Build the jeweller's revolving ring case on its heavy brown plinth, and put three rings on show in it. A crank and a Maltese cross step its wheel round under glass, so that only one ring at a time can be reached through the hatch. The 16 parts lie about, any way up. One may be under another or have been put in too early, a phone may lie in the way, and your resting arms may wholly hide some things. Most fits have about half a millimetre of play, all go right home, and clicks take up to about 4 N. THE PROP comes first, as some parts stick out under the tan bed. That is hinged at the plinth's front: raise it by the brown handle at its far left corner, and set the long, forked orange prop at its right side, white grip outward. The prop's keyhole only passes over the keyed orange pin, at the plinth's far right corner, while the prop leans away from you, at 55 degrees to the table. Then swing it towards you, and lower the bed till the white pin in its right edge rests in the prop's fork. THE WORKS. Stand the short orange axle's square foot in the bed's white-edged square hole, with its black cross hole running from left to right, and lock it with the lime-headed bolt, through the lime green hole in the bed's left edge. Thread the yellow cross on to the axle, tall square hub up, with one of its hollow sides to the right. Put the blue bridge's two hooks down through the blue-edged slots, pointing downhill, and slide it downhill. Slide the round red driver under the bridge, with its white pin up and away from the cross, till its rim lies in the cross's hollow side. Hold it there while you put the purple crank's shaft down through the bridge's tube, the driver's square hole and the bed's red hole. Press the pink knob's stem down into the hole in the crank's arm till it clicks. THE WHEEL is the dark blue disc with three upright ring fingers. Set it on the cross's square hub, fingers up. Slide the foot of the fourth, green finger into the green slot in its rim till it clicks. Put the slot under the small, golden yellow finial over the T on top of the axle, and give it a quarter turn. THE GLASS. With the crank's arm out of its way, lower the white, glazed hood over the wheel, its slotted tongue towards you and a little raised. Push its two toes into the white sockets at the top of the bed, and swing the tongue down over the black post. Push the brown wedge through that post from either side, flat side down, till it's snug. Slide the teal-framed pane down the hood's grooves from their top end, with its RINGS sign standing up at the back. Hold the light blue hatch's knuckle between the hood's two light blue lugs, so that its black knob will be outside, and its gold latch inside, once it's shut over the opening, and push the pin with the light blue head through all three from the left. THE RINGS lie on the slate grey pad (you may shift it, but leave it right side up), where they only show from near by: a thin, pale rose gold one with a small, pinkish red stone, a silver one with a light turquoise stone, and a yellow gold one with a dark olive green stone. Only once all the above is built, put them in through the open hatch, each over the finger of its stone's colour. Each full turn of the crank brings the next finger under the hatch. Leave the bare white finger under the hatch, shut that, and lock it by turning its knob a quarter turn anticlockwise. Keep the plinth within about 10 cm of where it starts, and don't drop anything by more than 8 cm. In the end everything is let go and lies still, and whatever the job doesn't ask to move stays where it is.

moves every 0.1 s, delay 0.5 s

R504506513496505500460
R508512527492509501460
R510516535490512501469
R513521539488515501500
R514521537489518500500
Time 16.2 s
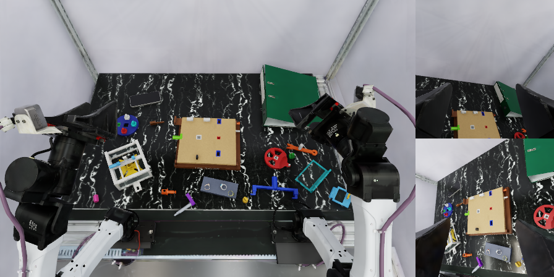C559 R566645352481532593580560496086 L440611339517470594588461472086

R514514529493517500500
R514516527493518499500
R515518526494519499500
R513517524494518499500
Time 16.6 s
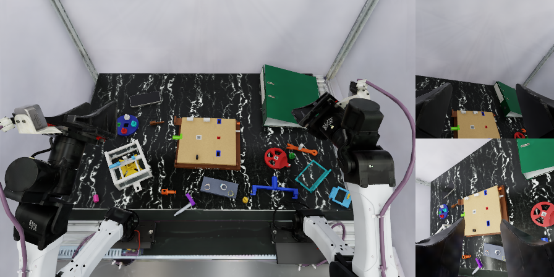C559 R567650359485541590579559486047 L440611339517470594588461472086

R512523524494518498500
R513527523493520497500
R512526520495518496500
R513533519494519495500
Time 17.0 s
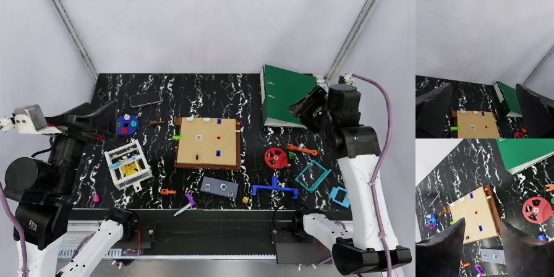C559 R569660368497555584577555467046 L440611339517470594588461472086

R514538518493520493500
R513534516495519493500
R514537514495520491500
R515538511496520489500
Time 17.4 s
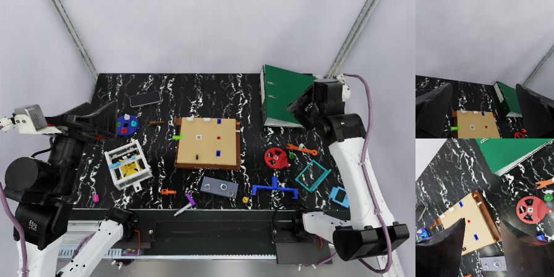C559 R570669375509563577572549451046 L440611339517470594588461472086

R515534509497519489500
R516537508498519487500
R518538506499519485500
R518534504500517485500
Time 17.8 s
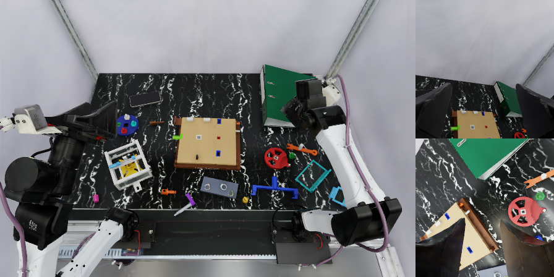C559 R571680379523570568567539437046 L440611339517470594588461472086

R518535502501517482500
R520535501502517480500
R519528500503515481500
R521530497504513478500
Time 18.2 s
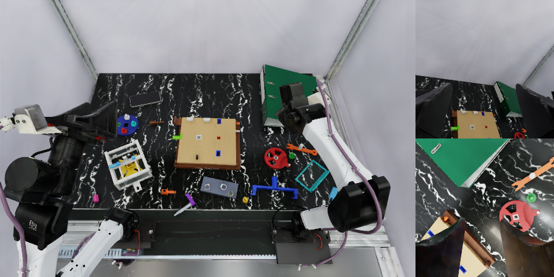C559 R573693381538572558561528426046 L440611339517470594588461472086

R523529495506512476500
R520521495507510479500
R522522494508509476500
R523518495510508476500
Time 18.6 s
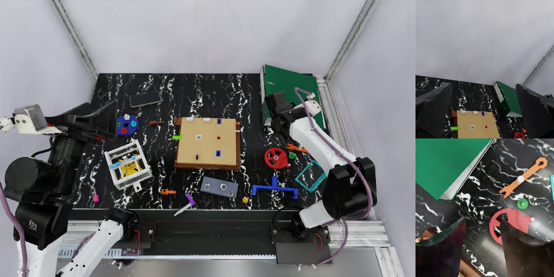C559 R575706381554568550555517418046 L440611339517470594588461472086

R522514495509506478500
R523511494508505479500
R523504497509504482500
R522502497509504483500
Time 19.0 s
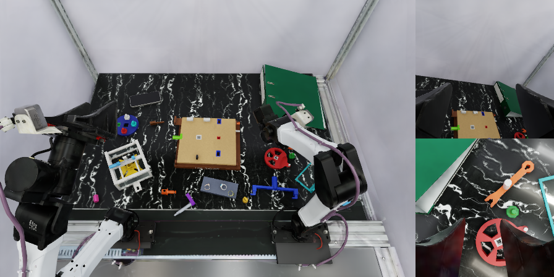C559 R578718379569557545551507414046 L440611339517470594588461472086

R520502497507503484500
R517500497505502485500
R516497498504502487500
R516495498503502488500
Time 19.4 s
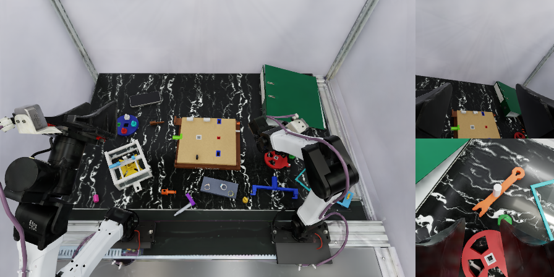C559 R582725377577545545549503413046 L440611339517470594588461472086

R516495498503502489500
R518496497502503490500
R520497496501503490500
R519496497501504491500
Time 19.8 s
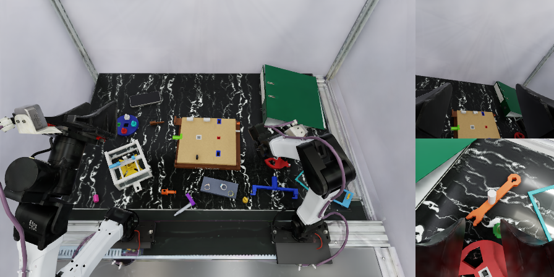C559 R585729377581535546548503413046 L440611339517470594588461472086

R516495496500504491500
R513494496500504492500
R512494495499504493500
R512494494499504493500
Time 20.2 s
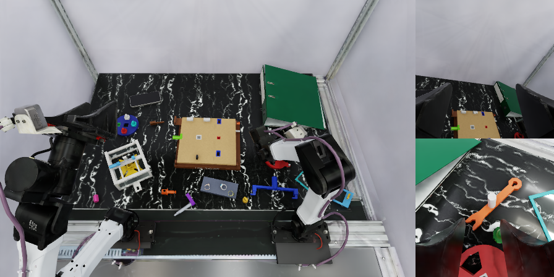C559 R586730377582532548550504413046 L440611339517470594588461472086

R512494494499504493500
R511495494499503494500
R508497495499502495500
R505499496499501497500
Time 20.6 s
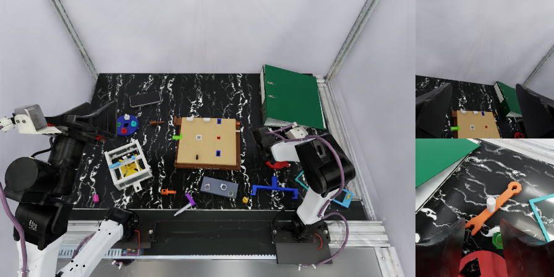C559 R588730378582530548549504413046 L440611339517470594588461472086

R502500498
hold
hold
hold
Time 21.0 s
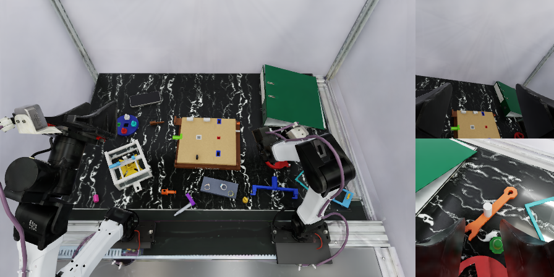C559 R590729377585526546548502412046 L440611339517470594588461472086

R505506504
R510510507
R510510507
R507509510
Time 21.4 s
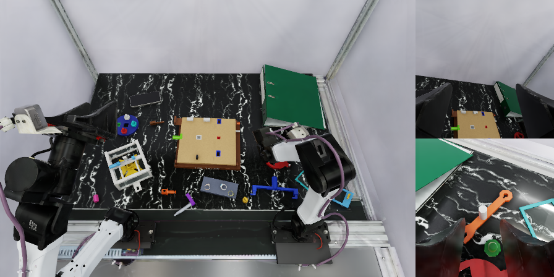C559 R591728376586524546547500412046 L440611339517470594588461472086

R503507513502497502500
R500506512502496503500
R501508511501496503500
R500507512501496504500
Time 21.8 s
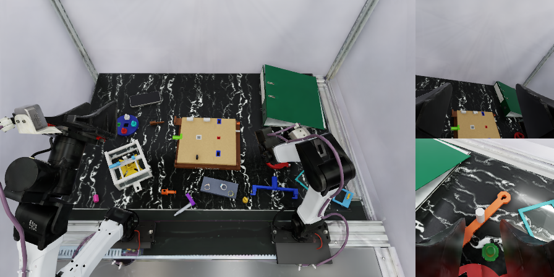C559 R594730376587524544545500411046 L440611339517470594588461472086

R499506512501496504500
R499508511501496504500
R499508510501496504500
R498508509501496504500
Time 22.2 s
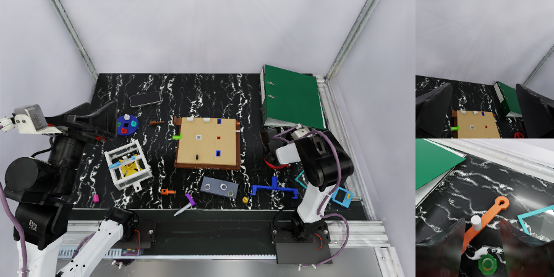C559 R597732377587522543545499411046 L440611339517470594588461472086

R498507509501496504500
R497506510501496504500
R496506509501496504500
R496505508500496504500
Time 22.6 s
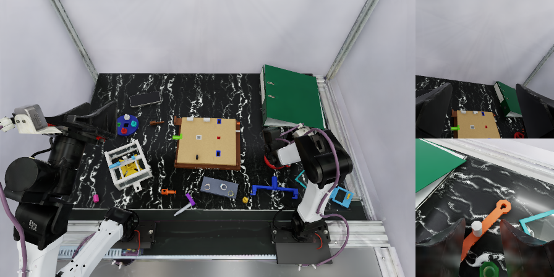C559 R599733378587522543545499411046 L440611339517470594588461472086

R494504507500496504500
R494504507500496504500
R494504507500496504500
R494504507500496504500
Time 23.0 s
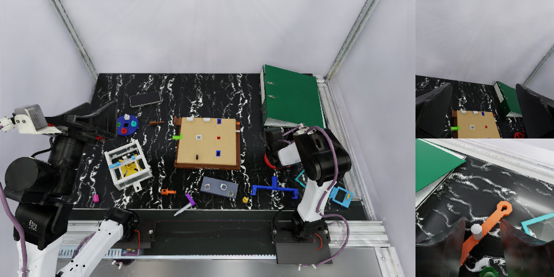C559 R600734379587521543545499410046 L440611339517470594588461472086

R495503506501497503500
R496502505501498503500
R497501503
R498500502
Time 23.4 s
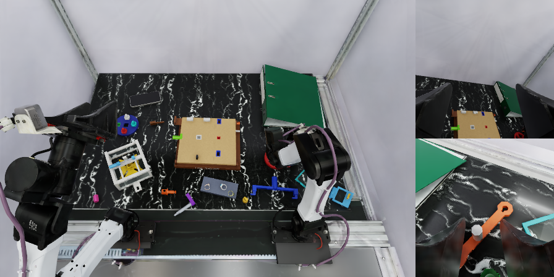C559 R600734379587522544545499411046 L440611339517470594588461472086

hold
hold
hold
hold
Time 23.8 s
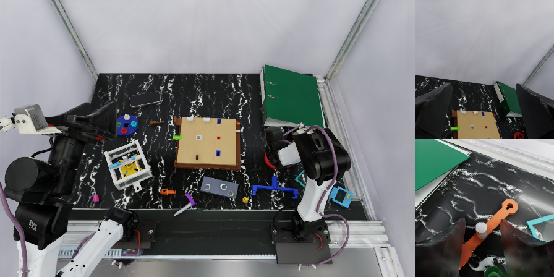C559 R599735380585524546547500412046 L440611339517470594588461472086

hold
hold
hold
hold
hold
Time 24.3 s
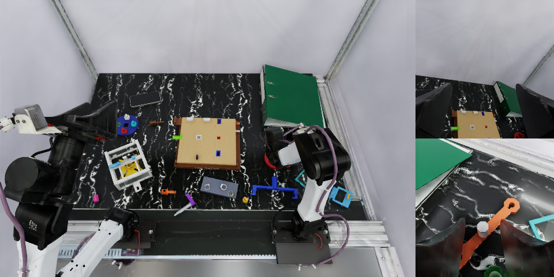C559 R599735381585525547548501412046 L440611339517470594588461472086

hold
R501499500500500499460
R501499500500500499460
R500499500500500499466
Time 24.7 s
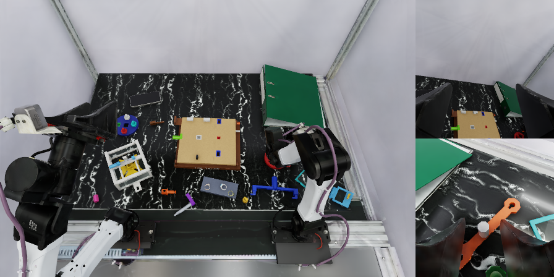C559 R599735381585525546548501412046 L440611339517470594588461472086

R500499501501500500489
R500499501501500500489
R500499501501500500489
R499494501
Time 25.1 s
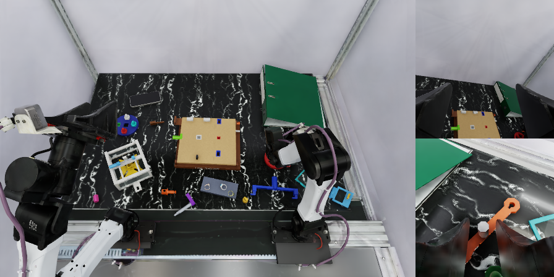C559 R599735381585525546548501412024 L440611339517470594588461472086

R498489501501500501490
R498478501
R499467501
R499471501
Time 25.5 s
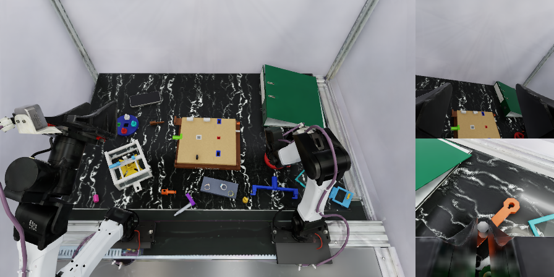C559 R599735381585525546547501412012 L440611339517470594588461472086

R499482499
R500496496497500500490
R500503495496500500490
R500501497
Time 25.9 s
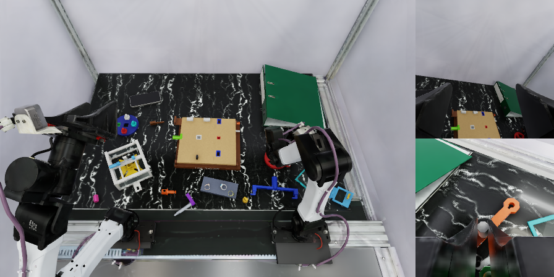C559 R599733381585525546547501412013 L440611339517470594588461472086

hold
hold
R499498500
R499498501
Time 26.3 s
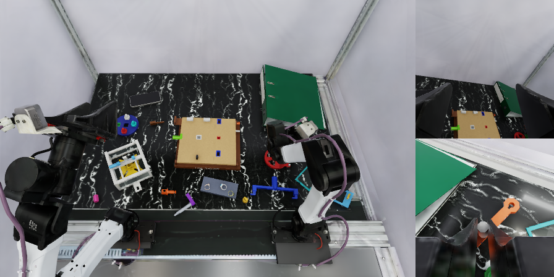C559 R599727382585524547547503412013 L440611339517470594588461472086

R499498501
R499498502
R499499501
hold
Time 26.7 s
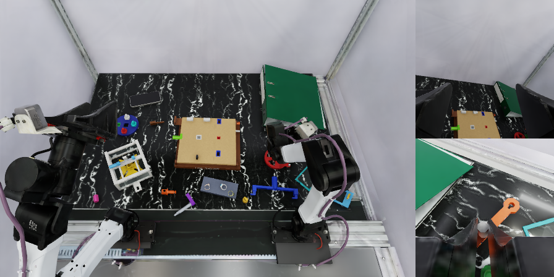C559 R599727381585525546547501412013 L440611339517470594588461472086

hold
hold
hold
R500488506501502503490 L505500514497500502460
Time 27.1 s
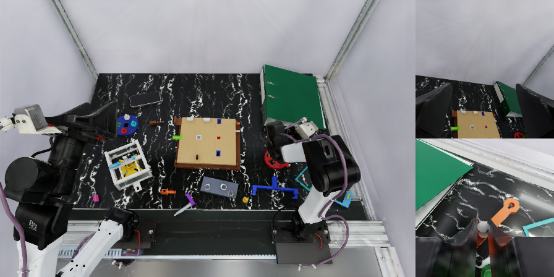C559 R599727381585525546547501412013 L440611339517470594588461472086

R501475512502504506490 L511500528493500503460
R502463517503506508490 L515500541490500505460
R500464517501505511490 L517504547488499506481
R498474511497503513490 L514511546488498507485
R494483508494500515490 L512512539490498507494
R490489506493499516490 L510512534492498507500
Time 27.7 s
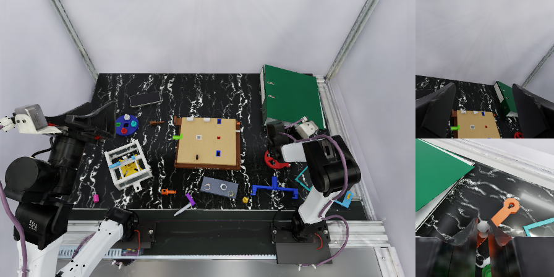C559 R598726382585526546547503412013 L441611340517471594588461472063

R487491505494498517490 L510512532493498506500
R485491505494497517490 L510514532493498506500
R483495504494497518490 L510517532493499506500
R482496504494497518490 L509518531493499506500
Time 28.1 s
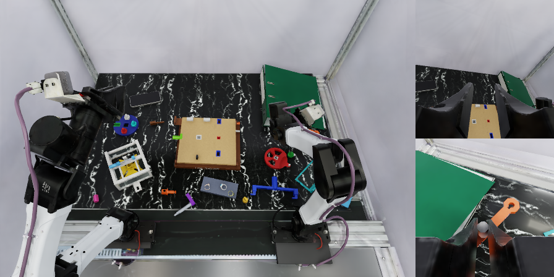C559 R596711392583532546543516411013 L447615356519486597590463477030

R482498504494497518490 L509518530493499506500
R480501503494497517490 L509520529494499506500
R479505503493497517490 L508518526495499506500
R478507504492497517490 L507519526495499506500
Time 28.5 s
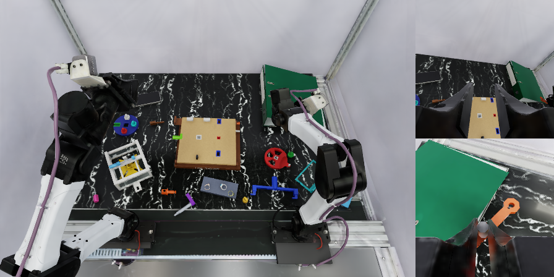C559 R590704397574547549543523413013 L452624370519501598592466482030

R477510504492497518490 L508522526495499506500
R476511504492497518490 L508525527494499506500
R476511503492497518490 L508525526495500506500
R475511503492498518490 L507527525495500506500
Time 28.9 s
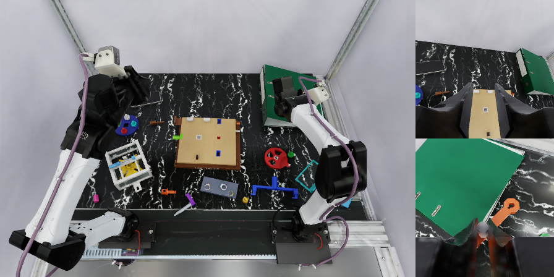C559 R585698399564557552542530415013 L456634379519513597594470486030

R475511504492498518490 L507529524495500506500
R475512504491498518490 L507530524495500506500
R474514503491498518490 L507534523495500506500
R474514504491498518490 L506537522495500506500
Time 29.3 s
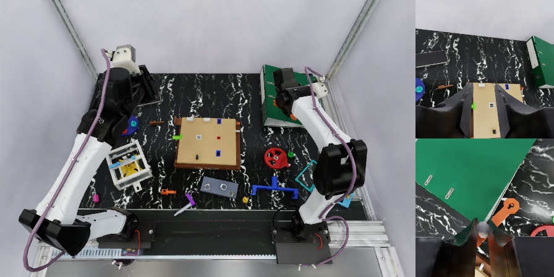C559 R577695401551568553540535416013 L459645387517525595596475489030

R475515503491499518490 L506539521495500506500
R475516504490499518490 L505539520495499506500
R476516505490500518490 L505539519495499506500
R476517505490500518490 L504539518495500506500
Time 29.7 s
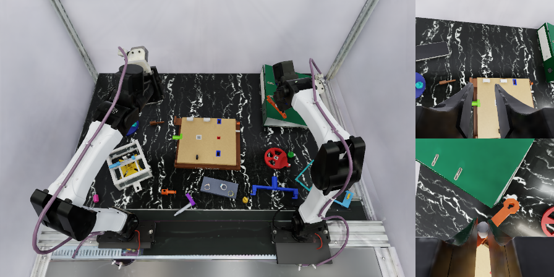C559 R570694404537577552536539416013 L462656394516535592597479491030

R477519505490501518490 L503540517495500506500
R478521505489501518490 L502540516495500506500
R478522506489501518490 L502541515495500506500
R480525508489502518490 L501542514495500506500
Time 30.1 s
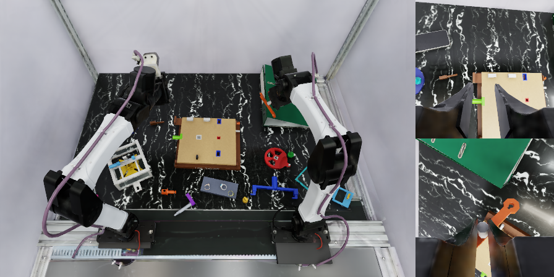C559 R562694405523584549532541414013 L464670400514545588598484492030

R482527508488503518490 L500543513495500505500
R483528508488504518490 L499543513495500505500
R488523506490503514490 L499528510498500504500
R490528506490504513490 L499528510499500504500
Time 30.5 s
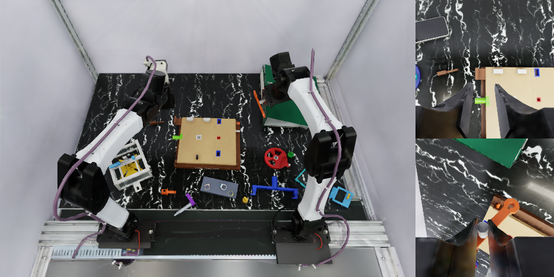C559 R555696407508590544525540412013 L466684404512554583599489493030

R491532508489505514490 L498530509499500504500
R491535511489506514490 L498535511498500504500
R494541512488507514490 L497537509497500505500
R497541511489507512490 L496530508498500504500
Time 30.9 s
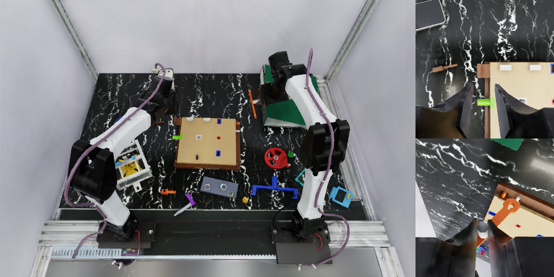C559 R549700410495593536517537409013 L466699406509562578600493493030

R498536511491506511490 L496520507500500503500
R499529511493505509490 L496512508501499502500
R500525510495504508490 L496511508
R500521509496504506490 L495512507500499502500
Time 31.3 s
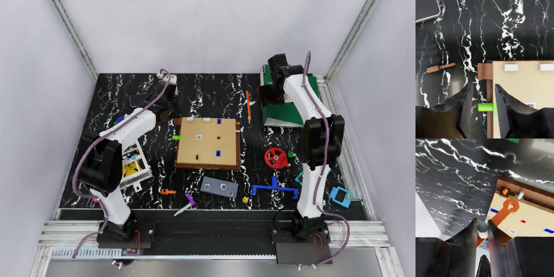C559 R547707412486595529510530405013 L467709408508566574600496493030

R501520507496504505490 L494511506
R501519506496503504490 L494509505
R502520505496503504490 L494504505
R503520505496503504490 L494502505
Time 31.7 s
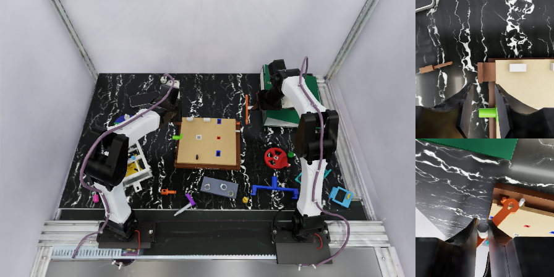C559 R546716413481596521502522402013 L467717409507569572600498492030

R503520505497503504490 L494501505
R504521504496503504490 L494501504
R503520503496502503490 L494502504
R502519501496501503490 L493502504
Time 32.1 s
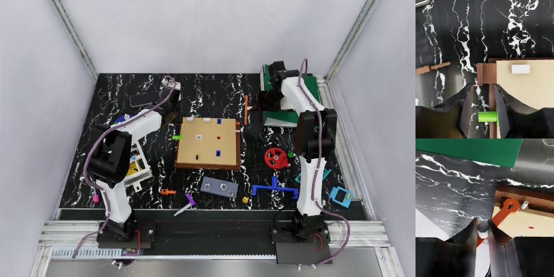C559 R546718415478596520499520402013 L467720409507570571600499492030

R502518500496501502490 L494502503
R502515500497501502490 L494501502
R502515500497501502490 L497500502
R502515500497501502490
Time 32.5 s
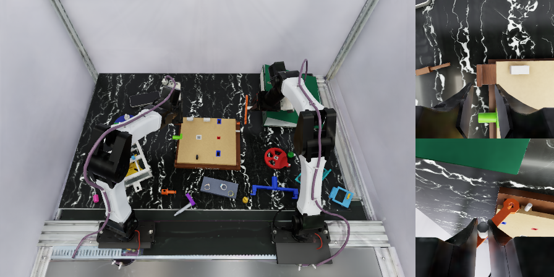C559 R546720416477595520497520402013 L468720409507570571600499492030

R502514499496501502490
R502512498497500501490
R501507497
R500502498
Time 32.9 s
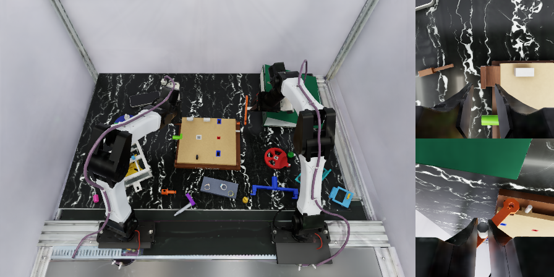C559 R546721416477595519497519402013 L466721410505569572600500493030

R499499499
R499497500
R499497500
R499497500
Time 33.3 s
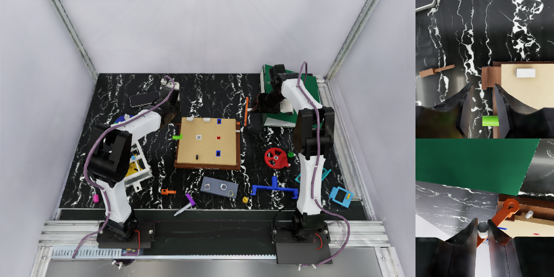C559 R547724416476595517495517401013 L466721410505569572600500493030

R499498500
R499498500
R499498500
R500498500
R499498500
R500498500 L499505504
R500498500 L498510507500499501500
R500498500 L498511508
R500498500 L499509509
R500498500 L500504510
R500498500 L501499510504500499500
R500498500 L501499510504500499500
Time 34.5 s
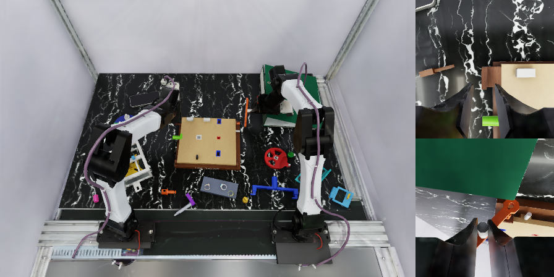C559 R547725416475596516495516401013 L466722410505570572600500493030

L500500510503500500500
L500502509
L500504508
L500501508
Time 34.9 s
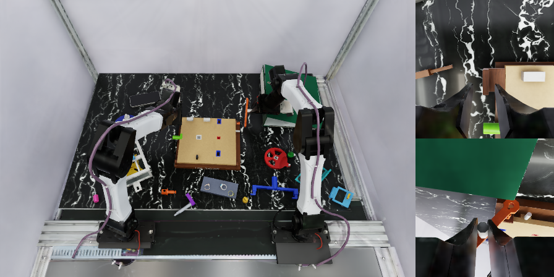C559 R547725416475596516495516401013 L465727411504571570600501494030

L500498508
L500498507
L500498505
L500498505
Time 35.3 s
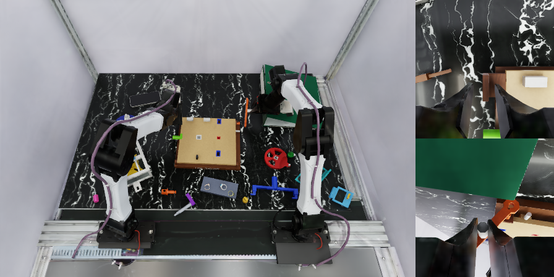C559 R547725416475596516496516401013 L465728412504571571600501494030

L500498504
L500498504
L500498504
L499498503
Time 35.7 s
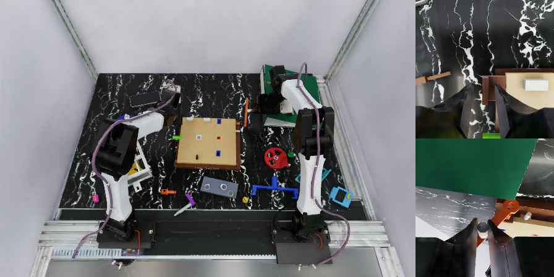C559 R547725416475596516496516401013 L466729413504570571600501494030

L499498502
L499498501
hold
hold
hold
